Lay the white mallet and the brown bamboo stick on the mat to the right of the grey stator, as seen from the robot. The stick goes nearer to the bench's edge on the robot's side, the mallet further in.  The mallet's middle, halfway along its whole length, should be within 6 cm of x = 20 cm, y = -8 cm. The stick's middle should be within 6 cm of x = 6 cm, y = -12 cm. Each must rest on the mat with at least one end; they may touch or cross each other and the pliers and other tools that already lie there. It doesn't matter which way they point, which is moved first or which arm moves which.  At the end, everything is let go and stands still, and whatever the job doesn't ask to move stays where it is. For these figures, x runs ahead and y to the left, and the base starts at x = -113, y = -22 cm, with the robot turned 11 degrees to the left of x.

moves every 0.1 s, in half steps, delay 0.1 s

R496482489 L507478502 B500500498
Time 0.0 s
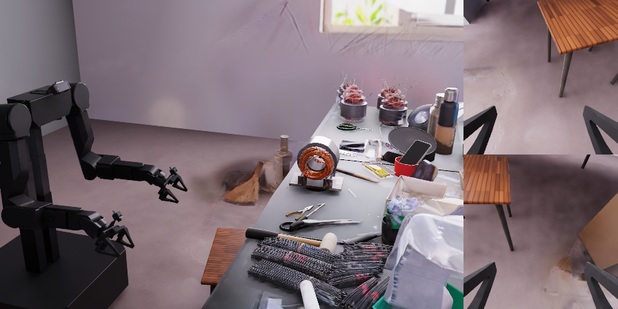C520 R404744652578550462466482408099e290723686 L445749783580556479467514407099e337724829

R493462479501500497500 L512456504497502499500
R485426455501498491500 L527408506493502492500
R477400432499500490500 L541374516492502488500
R473388421497502491500 L549358519491502486500
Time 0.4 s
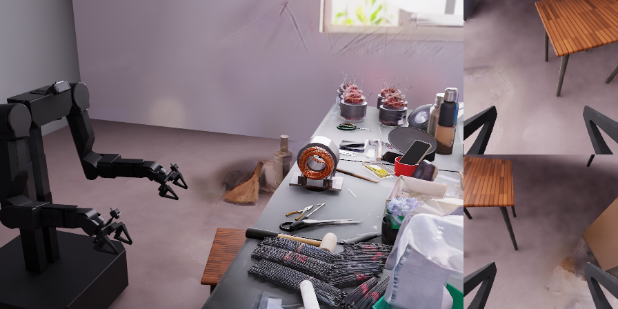C520 R401736647579551465468486406099e289722682 L447739783579556476465510407099e341723829

R479386431499500490500 L545362521493502486500
R483380432498500488500 L541366515494502487500
R482378430497500486500 L537370517492502490500
R480382429498500488500 L539366516492502488500
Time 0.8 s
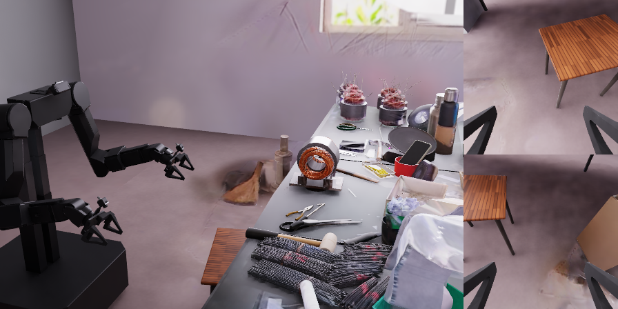C520 R397717636582548468469491405099e286717672 L455717785580552472463506407099e351719831

R479386431499500490500 L538366519494502487500
R480386431497500491500 L536368517494502487500
R479386433499500490500 L536370517494502487500
R477386432499502490500 L536372517492502490500
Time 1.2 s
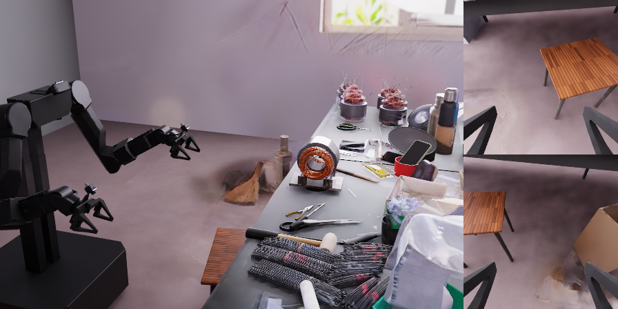C520 R393699624584546472471495405099e286711662 L462694787582547467461504408099e363714832

R477388434499502490500 L536372519492502490500
R478388436499500490500 L531382517492502490500
R477394432499502490500 L527400518496500493500
R477408432500502494500 L522426514496500495500
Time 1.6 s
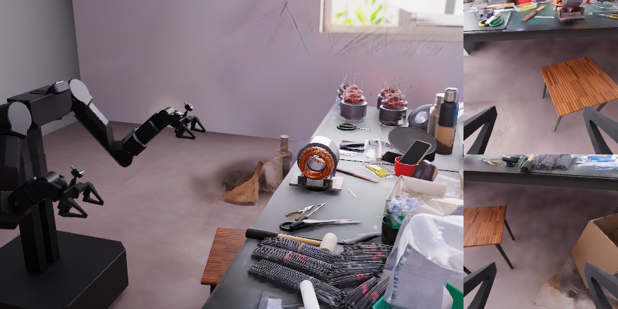C520 R389678613588540473472497404099e287703652 L468672789583541464460501408099e375706832

R479424439502502495500 L522440514
R483438449502504495500 L515464512497500499500
R486448458 L512472511
R490464470 L508488510
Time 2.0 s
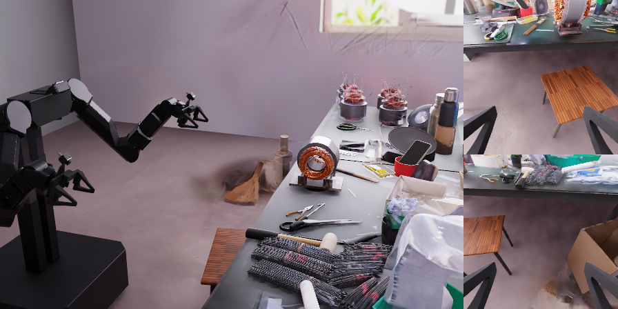C520 R386666605588539474472499404099e288697645 L470663790584539463459500409099e380702832

R491470474501502497500 L505494509e504488518
R494484483 L503498508e502492518
R495490487 L501500508
R497492491
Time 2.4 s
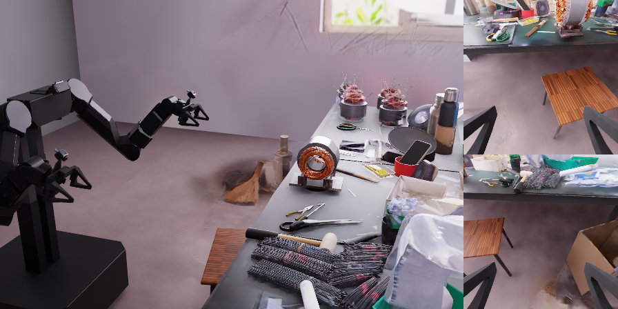C520 R385664603589538474472500404099e288695644 L471662791585539463460500408099e381701833

R497492491
R497492491
R497492491
R497492492
R499496496
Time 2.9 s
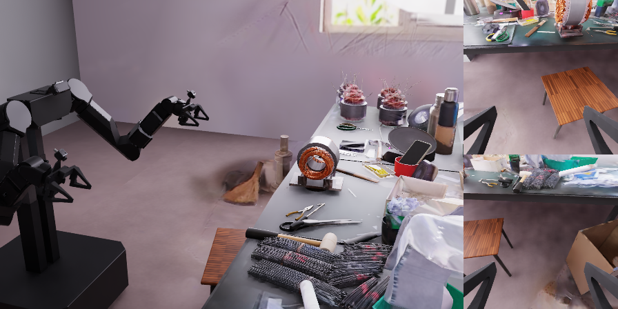C520 R385663602589538473471500404099e288694643 L471662791584539463460500408099e381701833

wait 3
B505502499
B509505497
B513507496
B517509495
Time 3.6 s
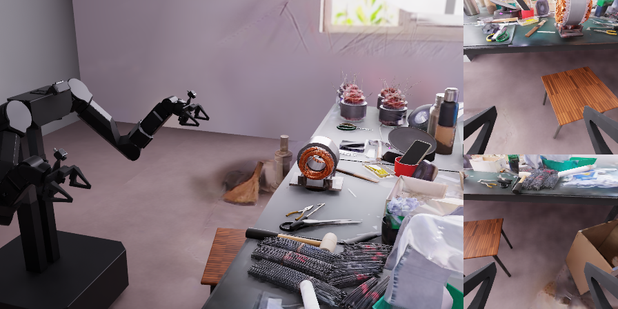C520 R385663602589538473471500404099e289694643 L472662790584539463459500409099e383700833

B518510494
B518511495
B518511495
B518511494
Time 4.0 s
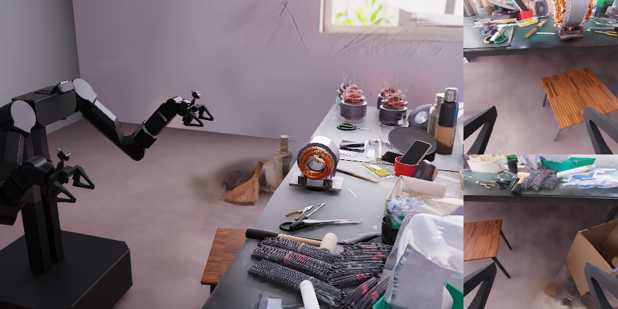C520 R389663601588538472470500405099e292694644 L477662789584539462458500409099e388700833

B518510494
B518510494
B518510495
B518510495
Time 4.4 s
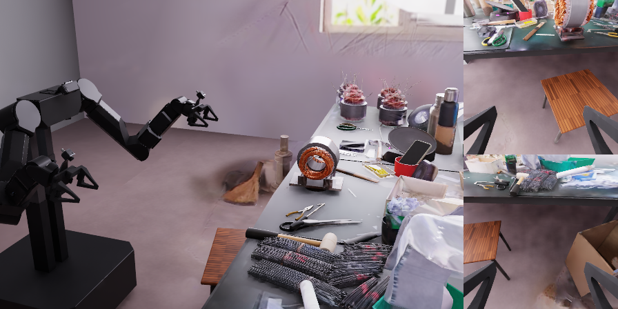C520 R391663601588538471469500405099e296694645 L482662788583539461457500410099e394700832

B518510495
B518510495
B518511494
B518511494
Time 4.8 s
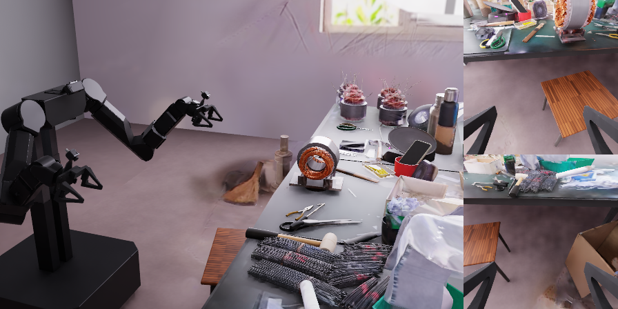C520 R395663600588538470468500405099e299694645 L487662786583539460456500410099e399700832

B519511494
B519511495
B519510495
B518510495
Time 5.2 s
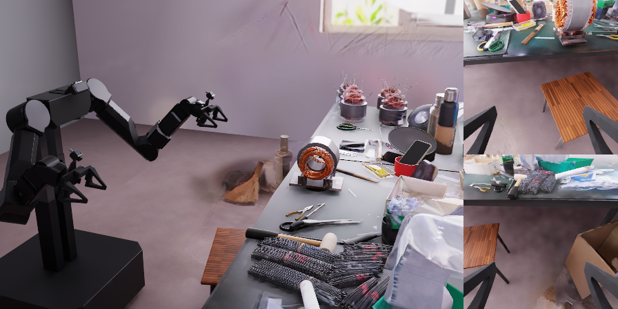C520 R398663600587538469467500406099e303694646 L493662785583539459455500411099e405700831

B518510495
B518510494
B518510494
B518511494
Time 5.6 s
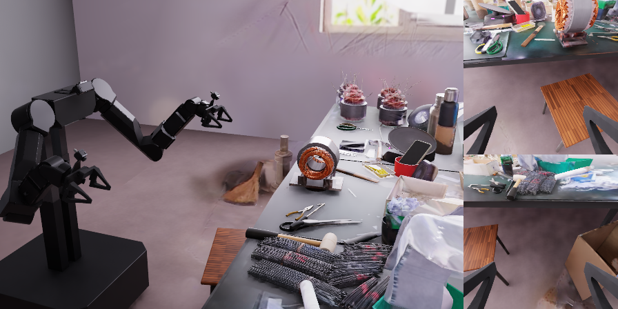C520 R401663599587538468466500406099e307694646 L498662783582539458454500411099e411700831

B518511494
B518511495
B518511495
B518510495
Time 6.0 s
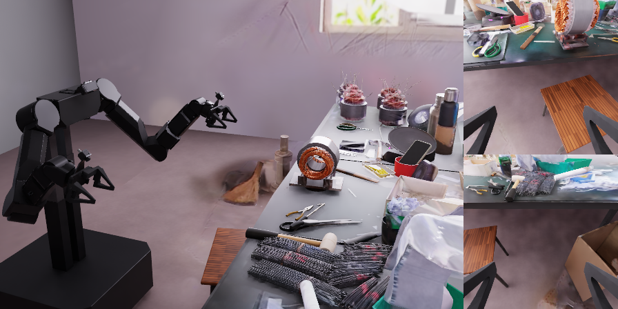C520 R404663599587538467465500407099e310694647 L503662782582539457453500412099e416700830

B518510495
B518510494
B518510494
B518510494
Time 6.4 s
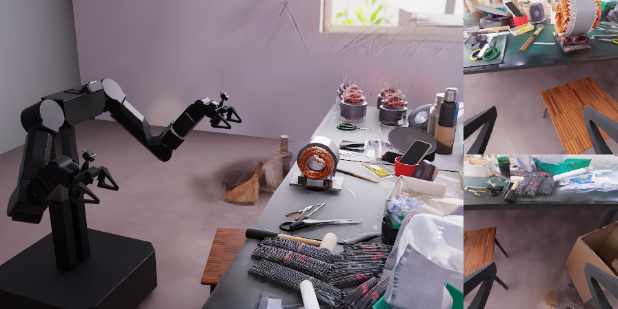C520 R407663598586538466463500407099e314694647 L508662780581539456452500412099e422700829

B518511495
B518511495
B518511494
B518511495
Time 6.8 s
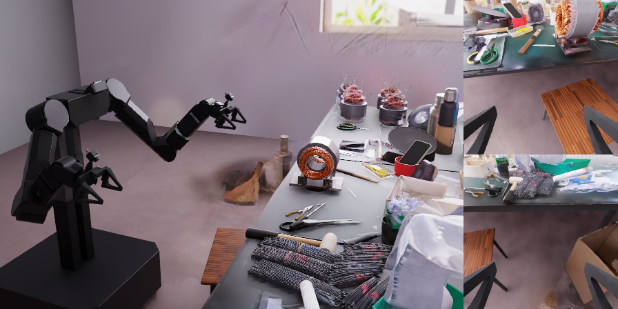C520 R410663598586538465463500407099e318694648 L513662778581539455451500413099e427700829

B518510494
B518510494
B518510495
B518510495
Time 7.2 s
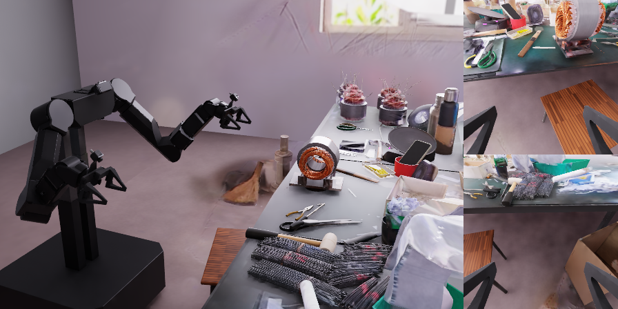C520 R413663597585538464461500408099e321694648 L518662776580539454450500413099e433700828

B518511495
B518511495
B518511494
B518510494
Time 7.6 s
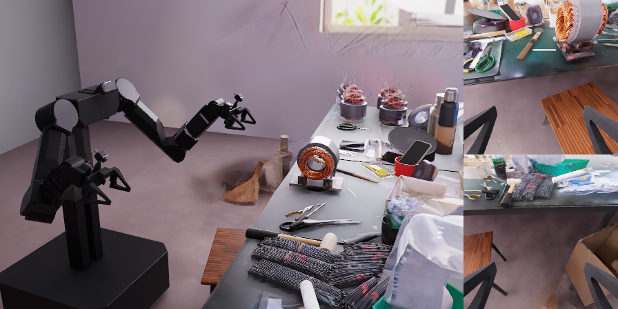C520 R416663596585538463460500408099e325694648 L523662775580539454450500414099e439700827

B518510494
B518510494
B518510495
B518511495
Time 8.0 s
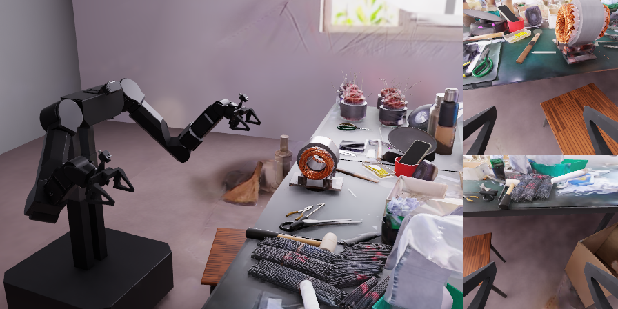C520 R419663595585538462459500409099e328694648 L528662772579539453448500414099e444700826

B518511495
B518511495
B518511494
B518510494
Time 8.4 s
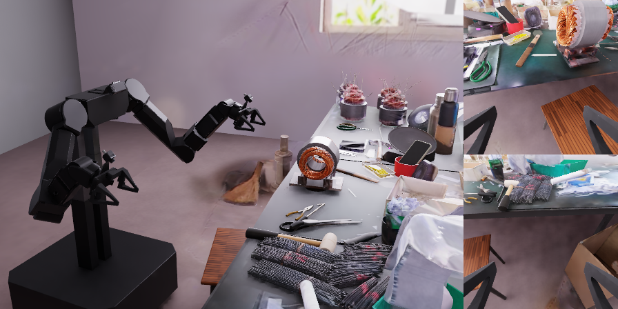C520 R422663595584538461458500409099e332694649 L533662771579539452448500415099e450700825

B518510494
B518510495
B518510495
B518511495
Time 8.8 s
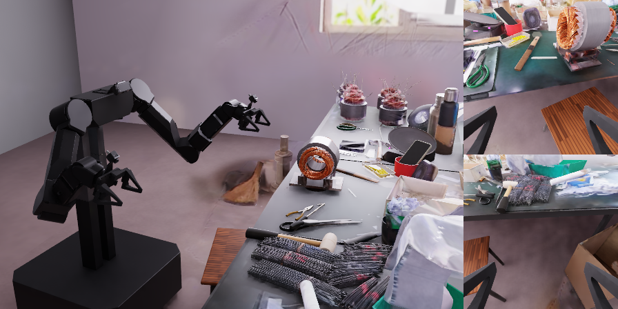C520 R425663594584538460457500410099e336694649 L538662768578539451447500415099e455700824

B518511494
B518511494
B518511494
B518510494
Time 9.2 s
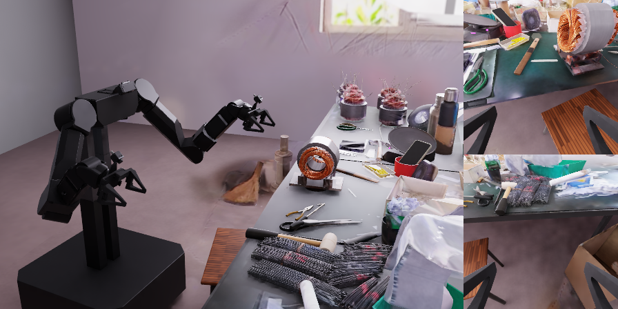C520 R428663593583538459456500410099e339694649 L543662766577539450446500416099e461700822

B518510495
B518510495
B518511495
B518511495
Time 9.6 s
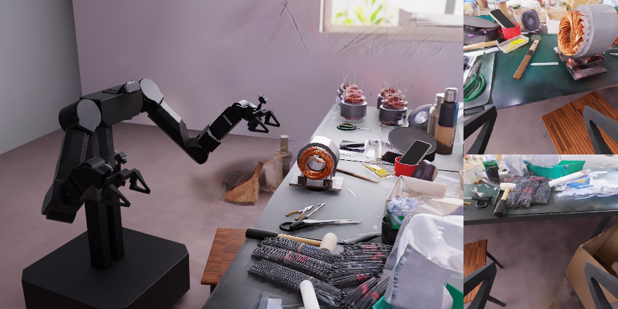C520 R431663592583538459455500410099e343694649 L548662764577539449445500417099e467700821

B518511495
B518511494
B518510494
B518510494
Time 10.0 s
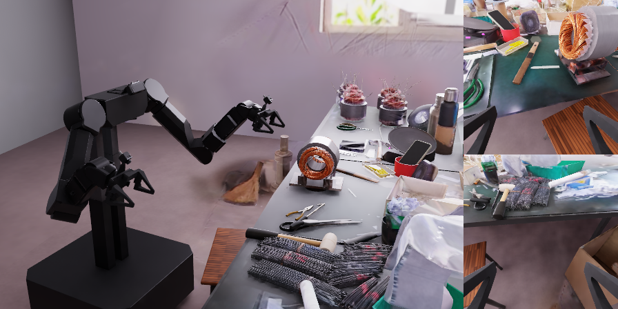C520 R434663592582538458454500411099e347694649 L553662762576539448444500417099e472700820

B518510495
B518511495
B518511494
B518511495
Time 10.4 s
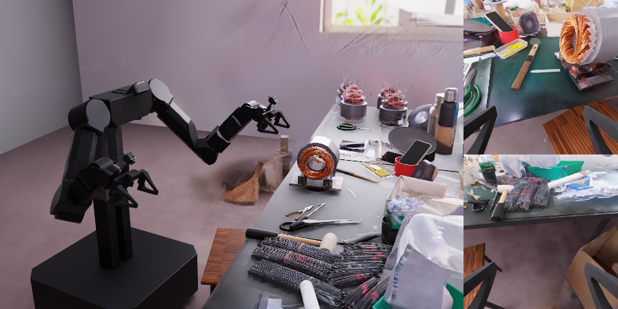C520 R437663591582538457453500411099e350694649 L558662760576539447443500418099e478700819

B518511495
B518510494
B518510494
B518510494
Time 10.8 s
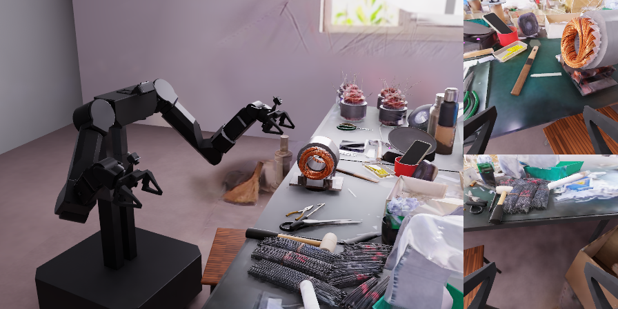C520 R440663590581538456452500412099e354694649 L563662758575539447442500419099e483700817

B518510495
B518511495
B518511495
B518511495
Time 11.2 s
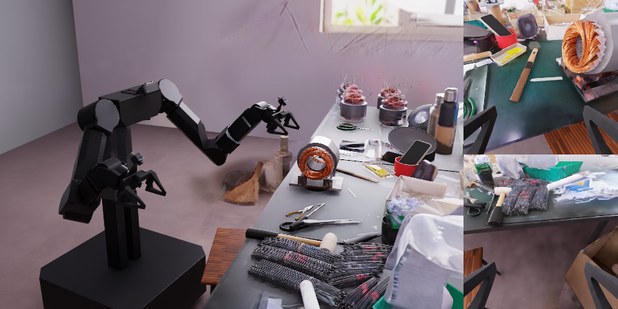C520 R443663589581538455452500413099e358694649 L568662755575539446441500419099e489700816

B518511494
B518511494
B518511494
B518510494
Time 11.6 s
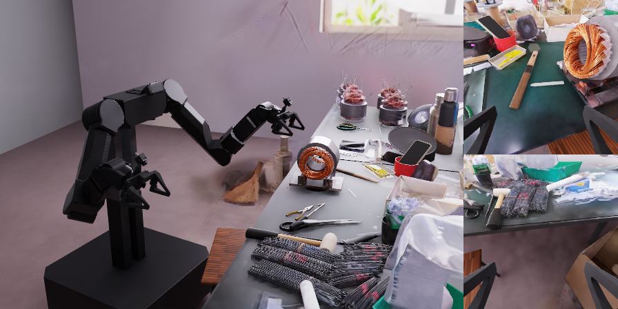C520 R446663588580538454450500413099e361694649 L572662753574539445440500420099e494700814

B518510495
B517510495
B517511495
B517511495
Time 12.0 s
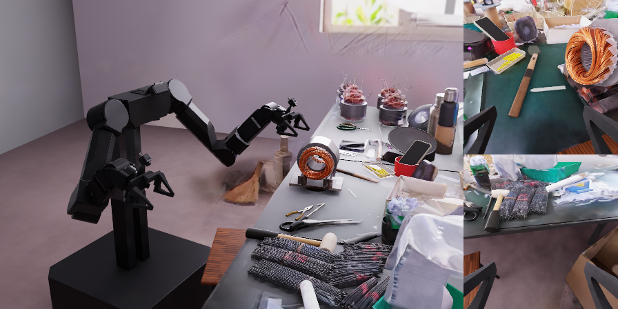C520 R449663587580538453450500414099e365694649 L577662750573539444439500420099e500700813

B518511494
B518511494
B518510494
B518510495
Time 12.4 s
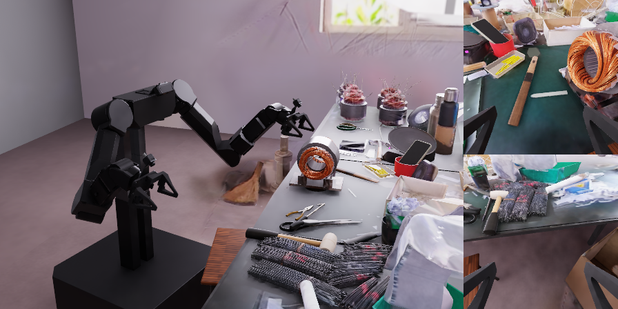C520 R452663586579538452449500414099e369694649 L582662748573539443438500421099e505700811

B518510495
B518511495
B513508496
B509506498
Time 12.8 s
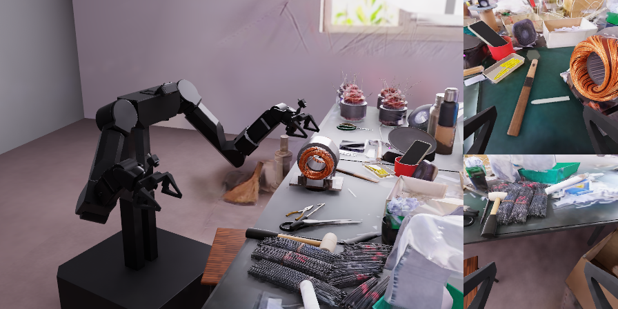C520 R455663584579538452448500415099e372694649 L587662745572539443438500422099e510700810

B505504499
hold
hold
hold
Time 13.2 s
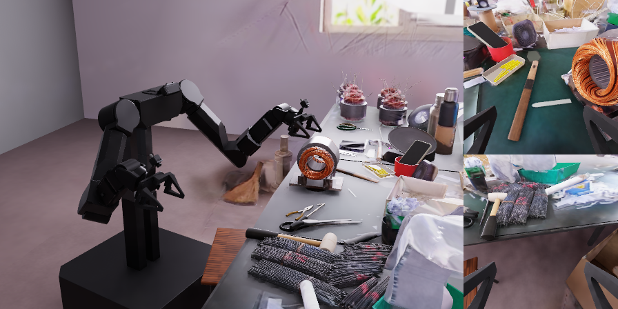C520 R456663584579538451448500415099e373694649 L588662745572539443438500422099e512700809

hold
L512512497504502507494
L524526493509504511494
L545544489518506517485
L558556490526506521489
L568564491528506524483
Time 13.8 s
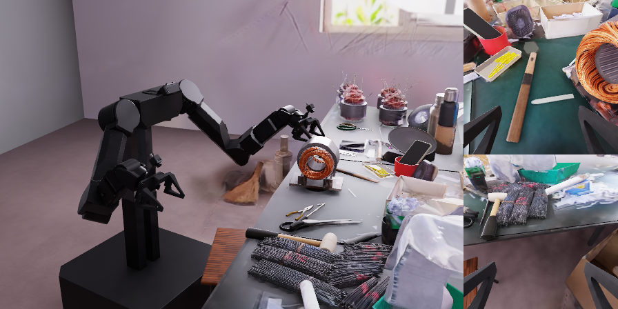C520 R456663584579538451448500415099e373694649 L594670743565552445434503425082e516695809

L568568491528506524489e550434503
L568570493529506526482e551428497
L568572498533504524489
L558562497526502521486
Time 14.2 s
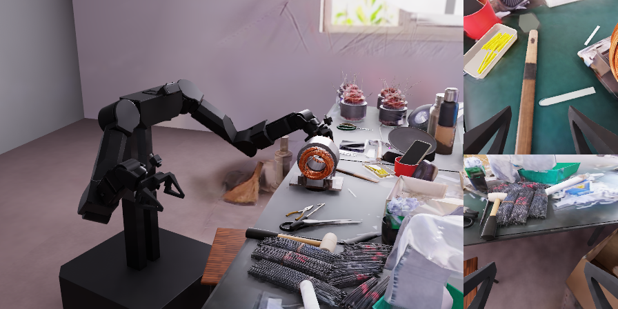C520 R456663584579538451448500415099e373694649 L606682739552571453429506430058e525684807

L548556497522502519493
L535542498516500513492
L526530499512500511500
L510518493506502506500
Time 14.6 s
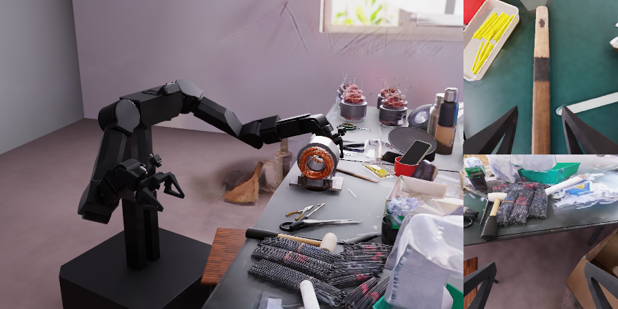C520 R456663584579538451448500415099e373694649 L614690740545581462427508432047e530675804

L503508491
L498500489
L498500489
L498498489
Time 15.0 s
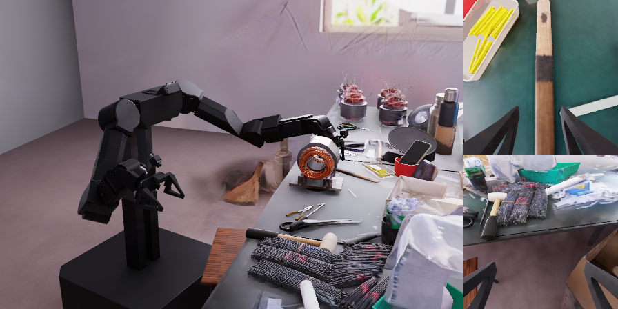C520 R456663584579538451448500415099e373694649 L614692740544581462427508432047e531673803

L499498491
L501496497
hold
hold
